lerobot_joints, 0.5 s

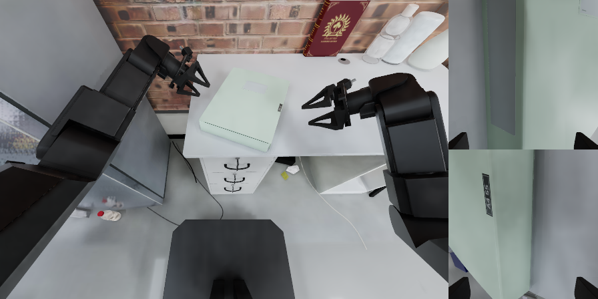R joints -23 34 7 -104 -82 -47 87, 538 -236 85, 22 73 -65, -25 -60 -76, 65. L joints 51 -20 -33 63 87 7 -89, 657 101 83, -10 -76 -64, -25 -61 76, 65. Torso joints 120. Base. Camera 220 25 422, 50 0 -86, 0 -100 0
{"right_j1.pos": -23.0, "right_j2.pos": 34.1, "right_j3.pos": 6.9, "right_j4.pos": -104.2, "right_j5.pos": -82.0, "right_j6.pos": -46.7, "right_j7.pos": 87.5, "right_grip.pos": 65, "left_j1.pos": 51.1, "left_j2.pos": -20.0, "left_j3.pos": -33.4, "left_j4.pos": 63.1, "left_j5.pos": 87.4, "left_j6.pos": 6.6, "left_j7.pos": -89.3, "left_grip.pos": 65, "t1.pos": 120.0, "forward.pos": 0.0, "left.pos": 0.0, "turn_left.pos": 0.0}

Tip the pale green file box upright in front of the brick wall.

{"right_j1.pos": -23.0, "right_j2.pos": 34.1, "right_j3.pos": 6.9, "right_j4.pos": -104.2, "right_j5.pos": -82.0, "right_j6.pos": -46.7, "right_j7.pos": 87.5, "right_grip.pos": 66, "left_j1.pos": 51.1, "left_j2.pos": -20.0, "left_j3.pos": -33.4, "left_j4.pos": 63.1, "left_j5.pos": 87.4, "left_j6.pos": 6.6, "left_j7.pos": -89.3, "left_grip.pos": 66, "t1.pos": 120.0, "forward.pos": 24.7, "left.pos": -2.7, "turn_left.pos": -0.1}
